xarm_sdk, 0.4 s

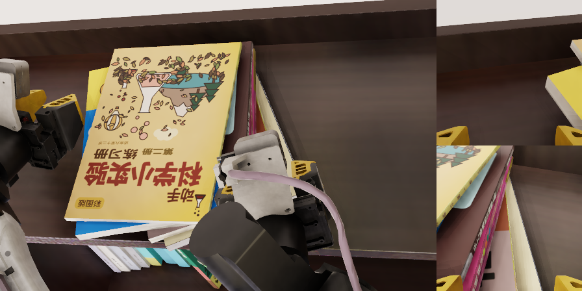R 376 208 449, 90 27 -34, 29 -96 1, 49. L 481 502 452, 93 -18 -33, -18 -98 3, 46. Camera 3 -4 1115, 50 33 -80, 17 -94 -29
right.set_servo_cartesian([375.7, 208.2, 448.6, 178.5, -70.3, 18.4])
right.set_gripper_position(444)
left.set_servo_cartesian([481.3, 502.3, 451.9, 175.7, -70.5, -6.5])
left.set_gripper_position(416)

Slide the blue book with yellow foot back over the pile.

right.set_servo_cartesian([375.7, 208.3, 448.6, 178.6, -70.3, 18.4])
right.set_gripper_position(451)
left.set_servo_cartesian([509.4, 477.5, 454.0, 178.1, -69.9, -7.4])
left.set_gripper_position(421)
